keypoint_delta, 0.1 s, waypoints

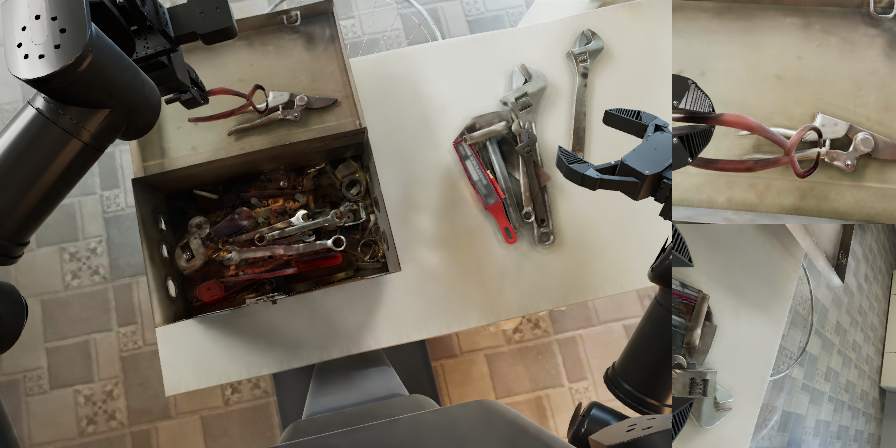R 373 578 231, -49 57 66, 81 2 59, 94. L -232 601 302, 8 99 10, 27 7 -96, 9. Camera 772, 0 99 14, 100 0 0

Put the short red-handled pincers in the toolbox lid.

L491547552497499505502501488
